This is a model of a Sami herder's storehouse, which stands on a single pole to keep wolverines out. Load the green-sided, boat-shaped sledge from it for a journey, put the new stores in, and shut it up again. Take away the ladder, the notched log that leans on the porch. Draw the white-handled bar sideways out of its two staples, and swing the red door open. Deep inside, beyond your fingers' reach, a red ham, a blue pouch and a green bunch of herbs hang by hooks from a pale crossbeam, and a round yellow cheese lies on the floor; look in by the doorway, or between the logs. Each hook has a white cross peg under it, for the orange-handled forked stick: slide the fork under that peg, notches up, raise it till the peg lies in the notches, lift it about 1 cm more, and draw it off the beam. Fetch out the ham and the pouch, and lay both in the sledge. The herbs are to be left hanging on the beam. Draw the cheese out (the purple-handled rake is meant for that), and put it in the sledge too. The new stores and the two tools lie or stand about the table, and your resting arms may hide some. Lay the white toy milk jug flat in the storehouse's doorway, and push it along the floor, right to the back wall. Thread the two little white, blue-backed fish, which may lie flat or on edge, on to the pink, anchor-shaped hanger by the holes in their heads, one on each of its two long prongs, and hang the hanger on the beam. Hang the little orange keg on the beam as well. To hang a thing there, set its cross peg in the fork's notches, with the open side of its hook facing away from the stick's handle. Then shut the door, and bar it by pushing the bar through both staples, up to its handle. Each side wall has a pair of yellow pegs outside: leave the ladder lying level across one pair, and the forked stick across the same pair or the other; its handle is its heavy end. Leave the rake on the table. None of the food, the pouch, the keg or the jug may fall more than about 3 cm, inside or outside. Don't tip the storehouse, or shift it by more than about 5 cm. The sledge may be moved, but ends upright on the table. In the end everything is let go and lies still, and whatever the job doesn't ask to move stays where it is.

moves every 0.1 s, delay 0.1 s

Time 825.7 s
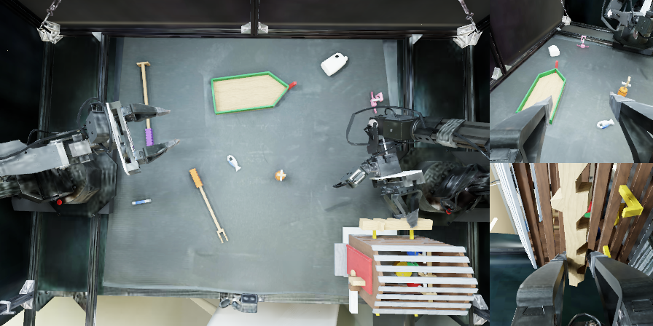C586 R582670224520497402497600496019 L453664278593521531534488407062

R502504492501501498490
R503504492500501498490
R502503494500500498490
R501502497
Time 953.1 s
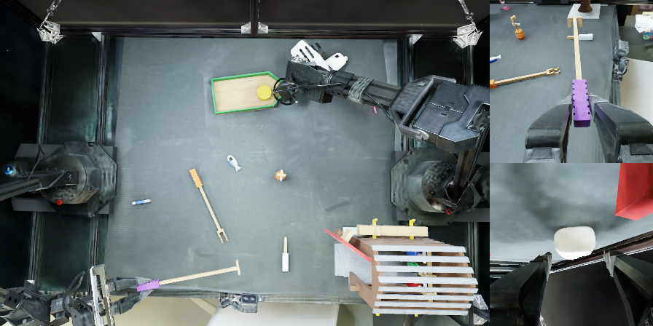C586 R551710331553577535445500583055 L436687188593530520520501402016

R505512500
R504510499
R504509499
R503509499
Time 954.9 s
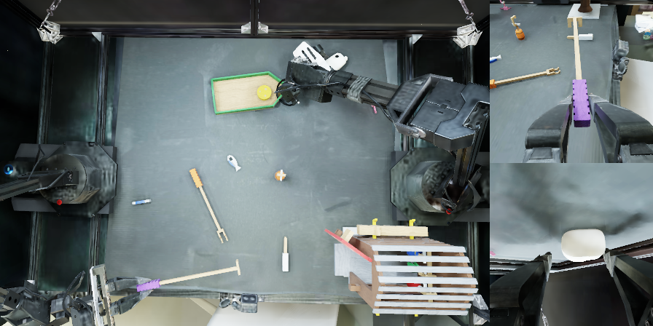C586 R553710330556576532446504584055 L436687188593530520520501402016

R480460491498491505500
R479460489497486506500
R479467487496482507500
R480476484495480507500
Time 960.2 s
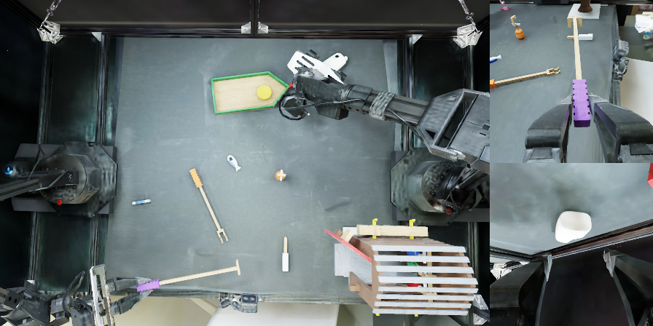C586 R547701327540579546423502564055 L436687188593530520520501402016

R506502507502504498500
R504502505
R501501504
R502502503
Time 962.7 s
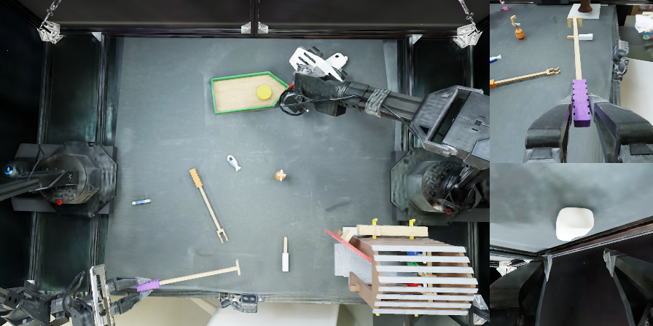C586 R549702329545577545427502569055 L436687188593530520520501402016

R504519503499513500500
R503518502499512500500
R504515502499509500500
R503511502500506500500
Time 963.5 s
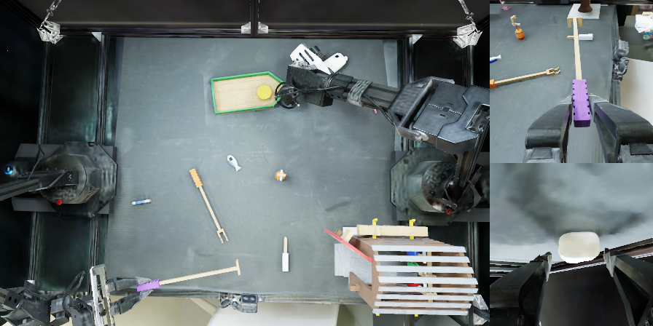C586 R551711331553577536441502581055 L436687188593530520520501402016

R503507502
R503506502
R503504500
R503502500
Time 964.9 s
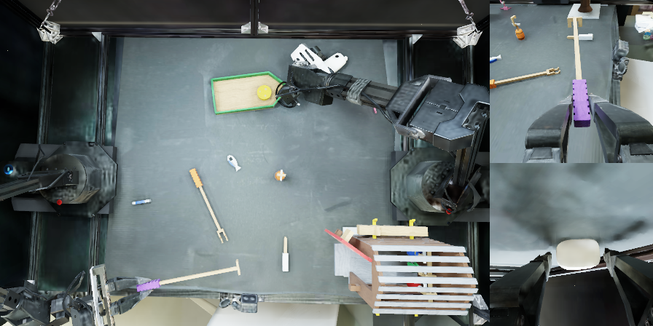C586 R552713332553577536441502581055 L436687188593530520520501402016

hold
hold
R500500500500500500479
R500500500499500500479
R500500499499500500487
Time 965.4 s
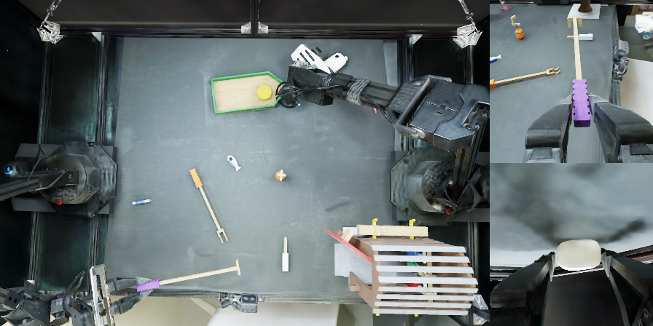C586 R552713332553577536441502581047 L436687188593530520520501402016

R500500499500500500492
R500500500500500500492
R500500500500500500493
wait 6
R500495500
R499490500
R500479500
R499468500
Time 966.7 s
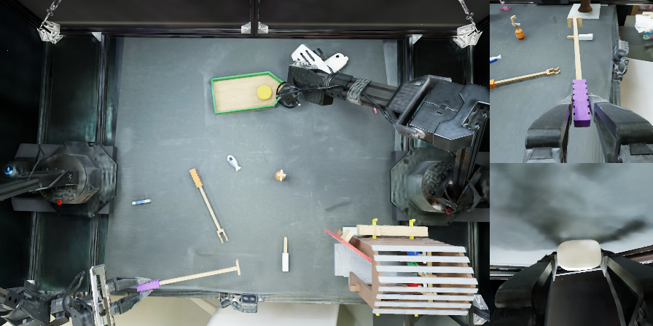C586 R552713331554576536442503581042 L436687188593530520520501402016

R486458495503502507490
R474454490505504512490
R461453482506505516490
R453454474506505518490
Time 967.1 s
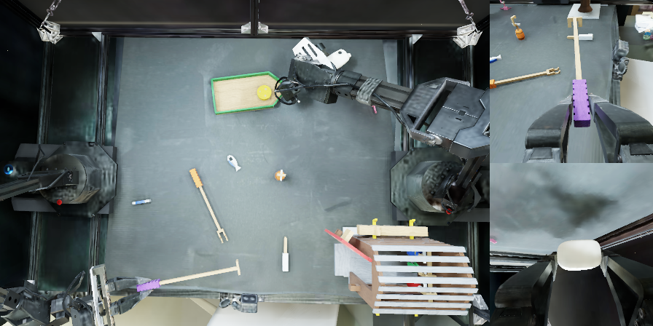C586 R550702329551579535445498584042 L436687188593530520520501402016

R449455469506506519490
R450456467505506520490
R456462469503505518490
R461467470501504516490
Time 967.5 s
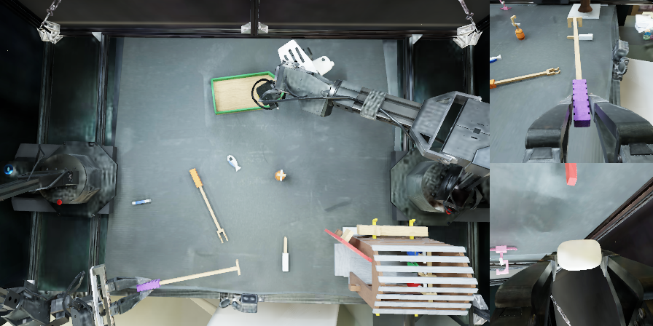C586 R535690319538585536454483587042 L436687188593530520520501402016

R466471473501504514490
R467472471500504513490
R467472469499503513490
R468472468499503513490
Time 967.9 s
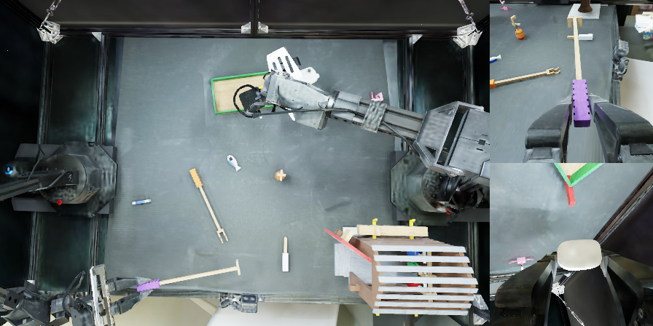C586 R525684310529589534462478590042 L436687188593530520520501402016

R470474467499503512490
R471475464498503512490
R472476464497503512490
R474477461496503511490
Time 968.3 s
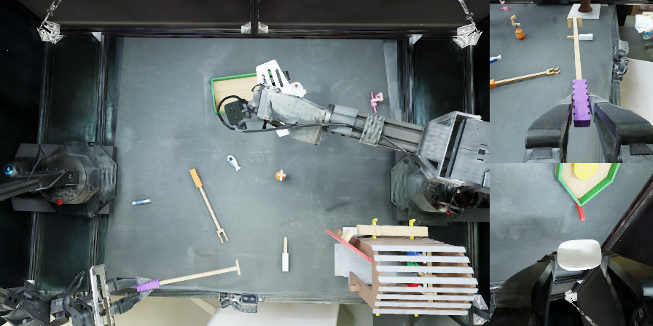C586 R517679299521593531469476592042 L436687188593530520520501402016

R476478460496503510490
R477479459496503509490
R480481458495502508490
R482482456495502508490
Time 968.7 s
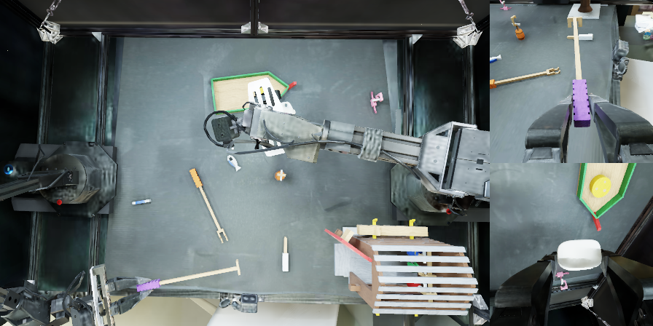C586 R511676288516595526475478594042 L436687188593530520520501402016

R483484456494502507490
R486486455494502506490
R488488454494502505490
R490490454494502504490
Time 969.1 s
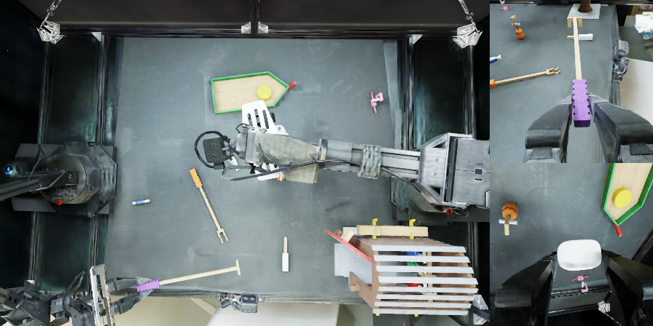C586 R507673274512597520480483596042 L436687188593530520520501402016

R494492453494502502490
R497494453493502500490
R498496454493502499490
R501499454493502498490
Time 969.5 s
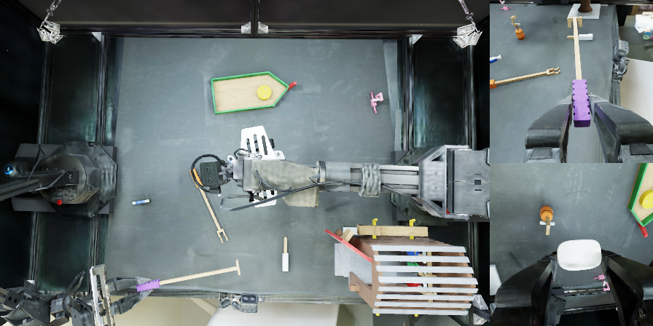C586 R506672258513598512485490598042 L436687188593530520520501402016

R504501454494501497490
R506502454494501497490
R509503455495501495490
R513504456495501494490
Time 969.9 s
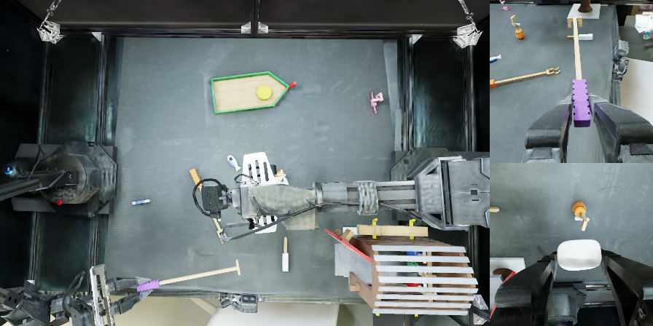C586 R508673244518598505488497599042 L436687188593530520520501402016

R516507458495501493490
R518508458496501492490
R521509459496501490490
R522510461497501490490
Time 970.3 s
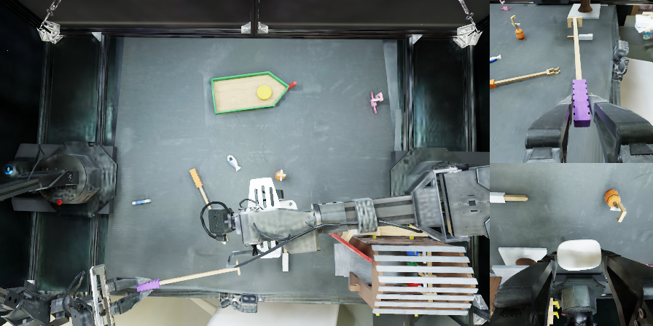C586 R513675230526596500491502600042 L436687188593530520520501402016

R525510462498501489490
R526510463498501488490
R527510464498501488490
R529510466499501488490
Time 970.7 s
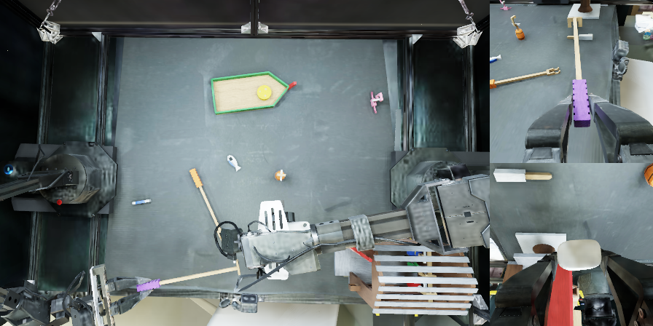C586 R522678219539592498494505600042 L436687188593530520520501402016

R530510467500500487490
R528510471501500488490
R521506477500500491490
R518505482500500492490
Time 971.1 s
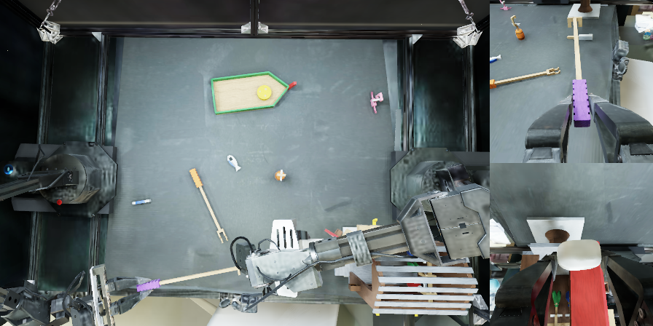C586 R531681209552586498497504600042 L436687188593530520520501402016

R516505485501500493490
R516505486501500493490
R514504487500499494490
R512503489500499495490
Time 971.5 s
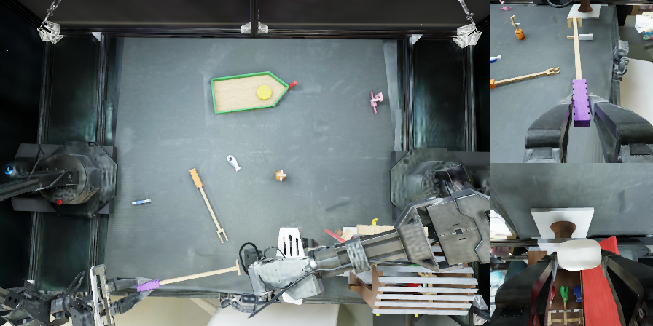C586 R536683205558581499498503600042 L436687188593530520520501402016

R510502490500500496490
R509502490500500496490
R509502490500499496490
R509502491500499496490
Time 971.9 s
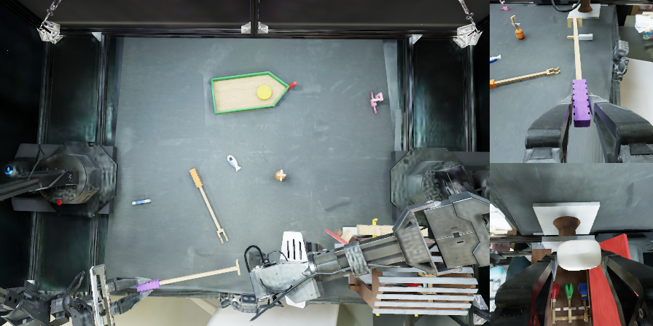C586 R538684204561579499499502600042 L436687188593530520520501402016

R508502492500499497490
R505501493
R504500495
R503499495
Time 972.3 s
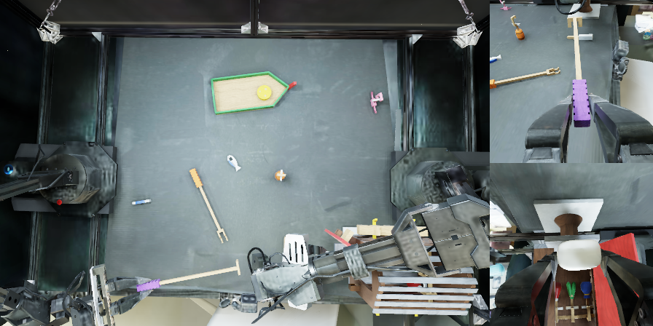C586 R540685202564577500499501600042 L436687188593530520520501402016

R503499495
R502499495
R502499495
R502499496
R502499496
R502499495
R502499495
R502499496
R502499496
R502499496
R502499495
R502499496
R502499496
R502499496
R502499496
R502499495
R502499496
R501499497
R501500497
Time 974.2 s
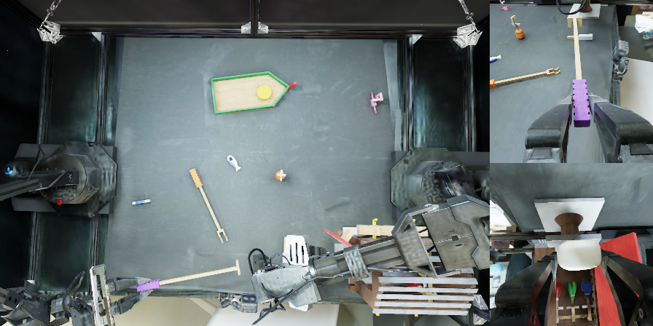C586 R540685202564577500498501600042 L436687188593530520520501402016

R501500498
R501499498
R501500498
R503500498
R506500498
R511500497
R514500498
R517498497499498502490
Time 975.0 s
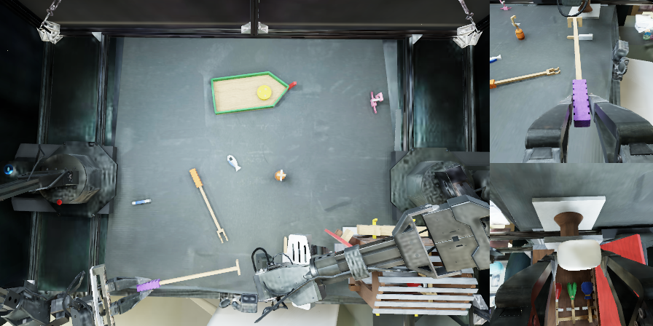C586 R542686202566575501498501600042 L436687188593530520520501402016

R515496498499498503490
R512496498499498502490
R509497498
R508497498
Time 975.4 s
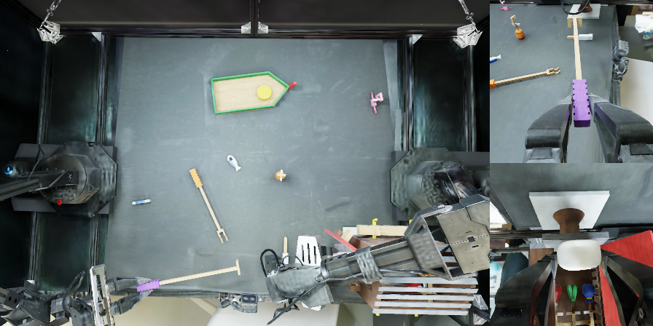C586 R548687202565576502497500600042 L436687188593530520520501402016

R508497498498499502490
R506497498498499502490
R505498498
R505500498
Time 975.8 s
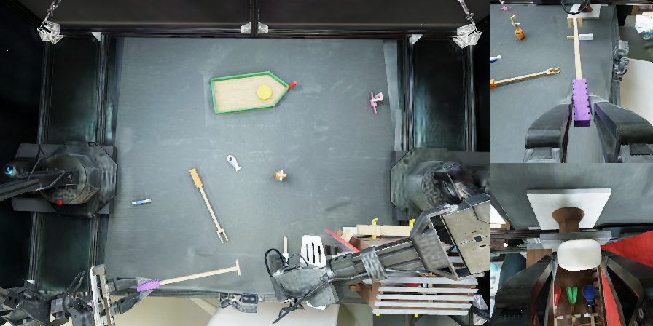C586 R550688202565576502497500600042 L436687188593530520520501402016

R505500498
R503498497
R502498497
R501498497
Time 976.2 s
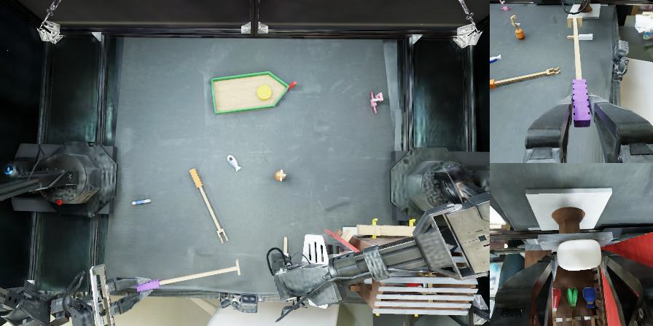C586 R551689202565576501497501600042 L436687188593530520520501402016

R501498497
R501498497
R501498497
R501498498
R501498497
R501498497
R501498497
R501498497
R501498497
R501498497
R501498497
R501498498
R500498499
hold
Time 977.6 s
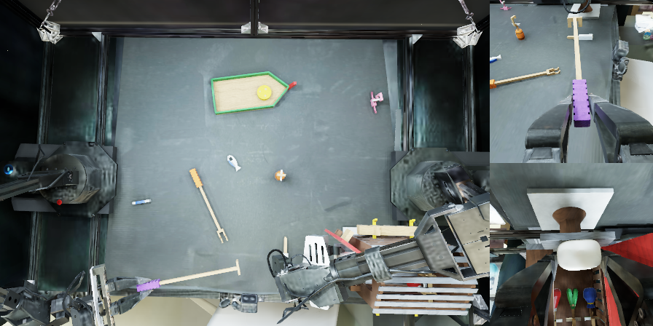C586 R552688201564576501496501600042 L436687188593530520520501402016

hold
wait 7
R500500500500500501514
R500500500500500501511
R500500500500500500507
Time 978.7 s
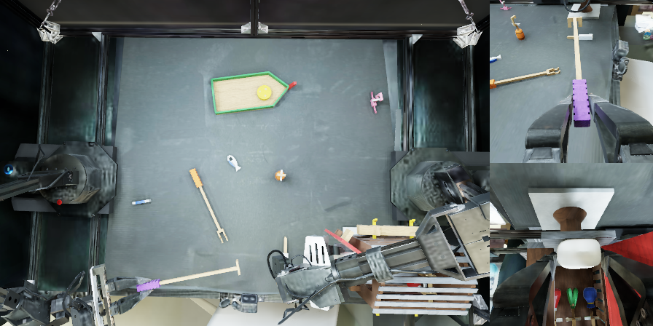C586 R552688201564577501496502600048 L436687188593530520520501402016

hold
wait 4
R498498500
R495495499
R488488499
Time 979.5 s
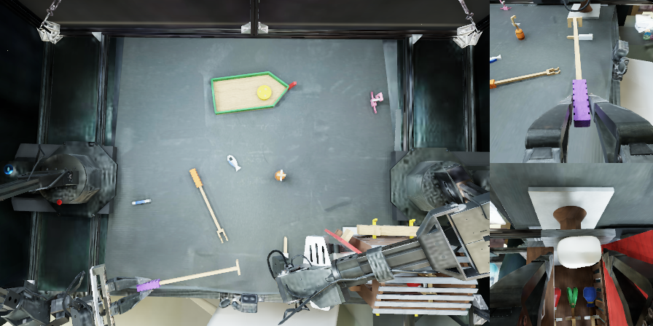C586 R552688201564577501496502600052 L436687188593530520520501402016

R482482499
R475478502500504502500 L508499502
R471476505500507504500 L515498505500502500490
R468477510499511506500 L528497510500504499490
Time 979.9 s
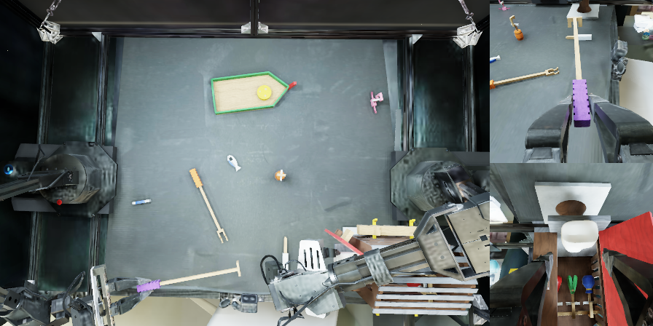C586 R546680201562578500496503600052 L436687187594530519519501402016

R467478512498513507500 L537495515500504499490
R470481512497514507500 L538495516500504500490
R471481514498514506500 L538495517500505500490
R472479516498514507500 L539494516500506500490
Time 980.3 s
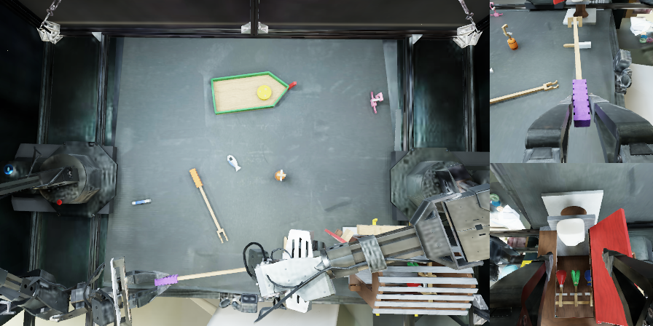C586 R536673204556582490510506599052 L448686191595530514514501401016

R471479517498514507500 L540494516500506500490
R473480519498515506500 L540494517500506500490
R474480522498515505500 L540495516501506500490
R475482523499515505500 L539495516501506499490
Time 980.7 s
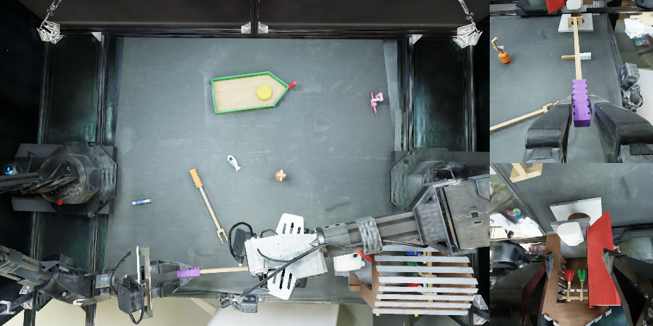C586 R528667210548585480525509597052 L461685196595530507507501400016

R476484528499517504500 L539495514500505499490
R477486533499519502500 L540494513499505500490
R482490527499515501500 L530494509499503500490
R486494531499516498500 L527494504
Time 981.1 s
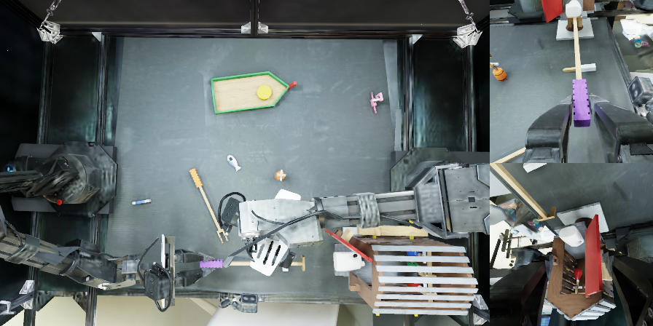C586 R521661219540587471542511590052 L474685202595531502501502400016

R489498533499517496500 L525495499
R491500526500514497500 L519498499
R494503526500513495500 L517499501
R497505524499512494500 L515500501
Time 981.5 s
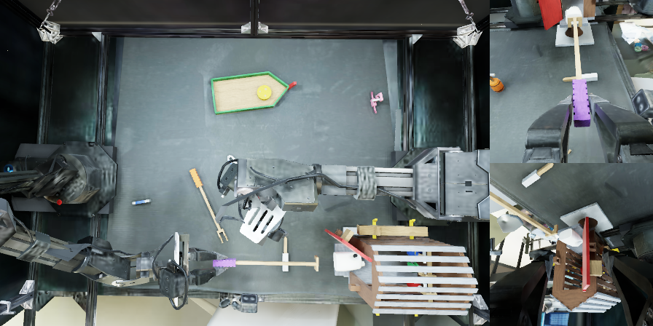C586 R518659228537585464557510581052 L481684202595530500500501400016

R499505523499512494500 L514499500
R498505519499510496500 L511499501
R501507515499508495500 L508499500
R502507511499507494500 L507499500
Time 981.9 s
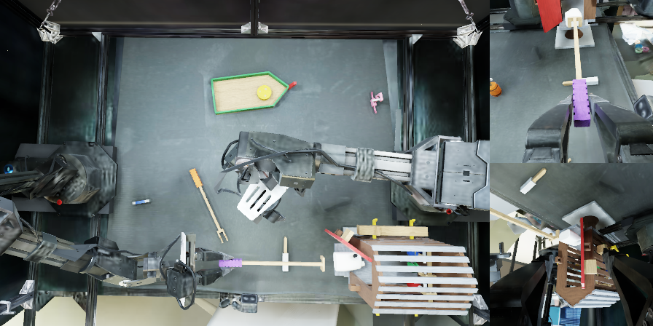C586 R518660235537583459566508574052 L484684202595530500500501400016

R503508510499506494500 L506499500
R502508511500506495500 L506498501
R502508511500506495500 L505498501
R502508511499506495500 L505499501
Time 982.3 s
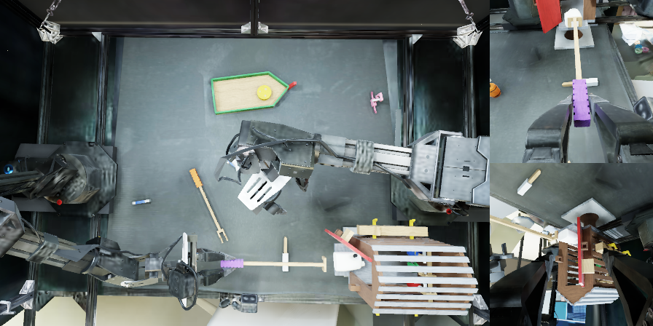C586 R518660237538582456570506571052 L485684202595530500500501400016

R502508510499506495500 L505499501
R501507509499505495500 L505498501
R501506506500504496500 L505498501
R500506503500502497500 L504499501
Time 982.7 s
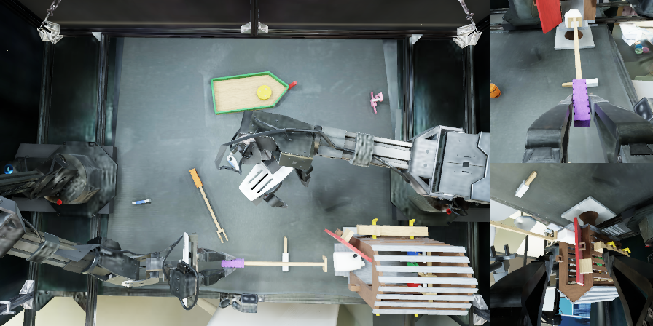C586 R519661240538580454574504567052 L485684202595530500500501400016

R500506502 L504499501
R499505502 L504498502
R499506502 L503498501
R499505502 L503498501
R499505502 L503498501
R499505502 L503498501
R499505502 L503498501
R499505502 L503498501
R499505502 L502499500
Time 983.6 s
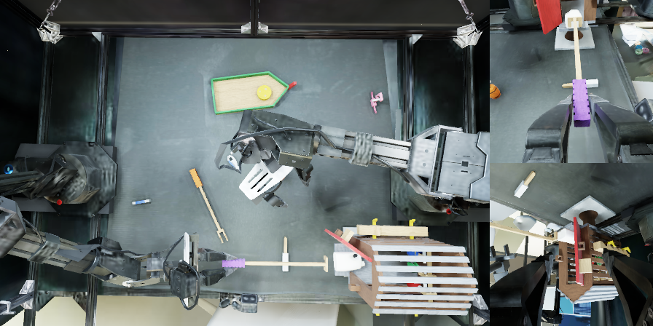C586 R519661240539580454574503567052 L486684202595530500500501400016

R499505502
R499505502
R499505502
R499504502
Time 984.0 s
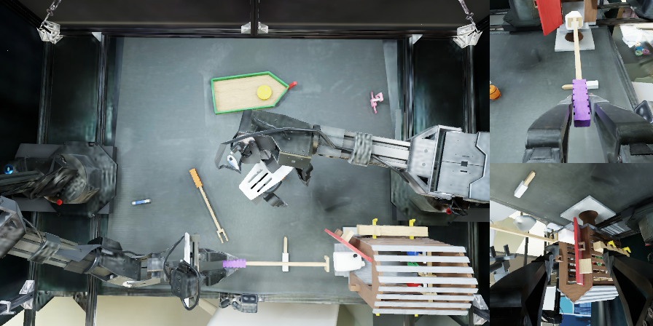C586 R519661240539579453574503567052 L486683202595530500500500400016

R499504502
R499503502
R499503502
R499503502
R499502502
R499502502
R499502502
R499502502
R499502502
R499502502
R499501502
hold
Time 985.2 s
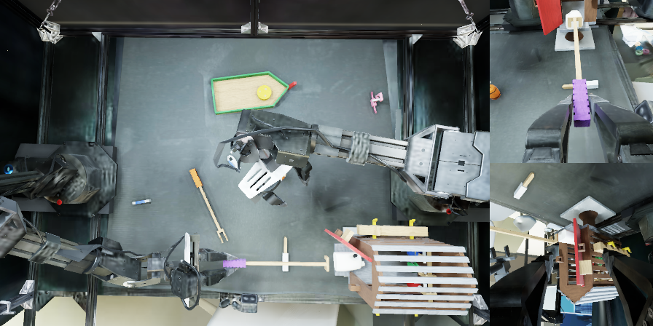C586 R519662241540579453575502567052 L486684202595530500500500400016

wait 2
L502500500
L505500500
L510501501
L514502501
L517501501
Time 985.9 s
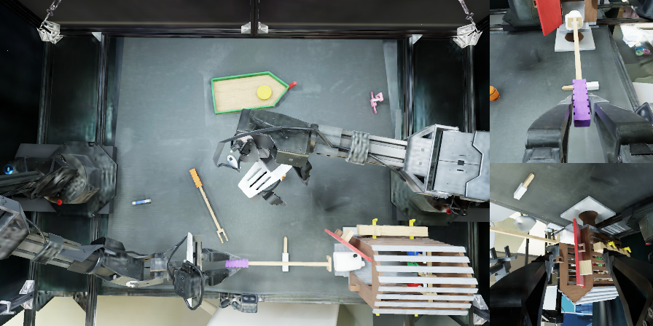C586 R519662241540579453575502566052 L488684202595530500500500400016

L518501501
L520501501
L521500500
L522499499
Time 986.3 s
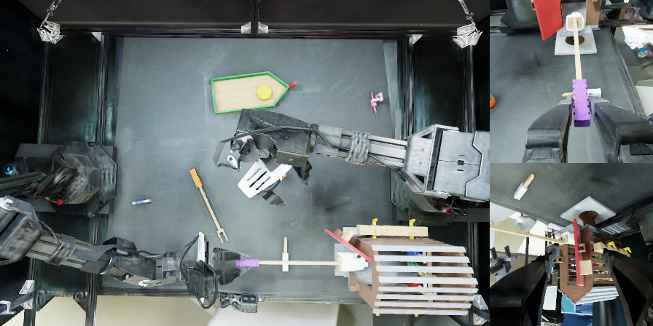C586 R519662241540579453575502566052 L495685202595531501500500400016

L522499500
L522499501
L523498500
L523498500
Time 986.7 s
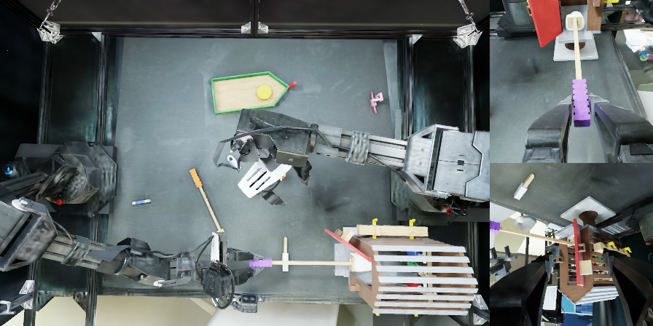C586 R519662241540579453575502566052 L502685202595531500500500400016

L523497500
L522498500
L523496500
L523498500
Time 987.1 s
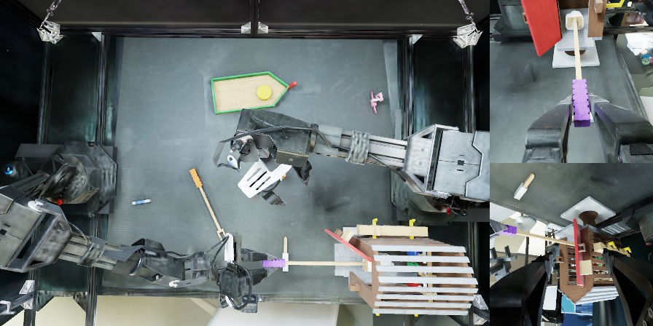C586 R519662241540579453575502566052 L509685202595531500500500400016

L523497500
L522497501
L519496500
L515496501
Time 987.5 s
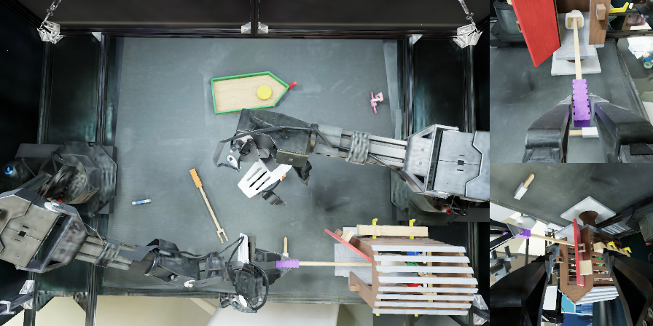C586 R519662241540579453575502566052 L518686201595531500500501400016

L512495500
L511495500
L510495501
L509495501
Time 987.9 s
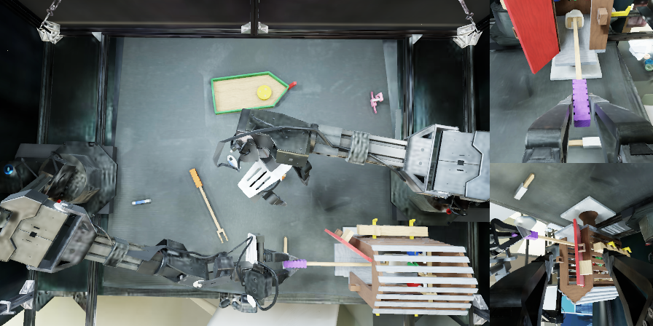C586 R519662241540579453575502566052 L522686201595531500500501400016

L509495501
L509495500
L508494500
L505495500
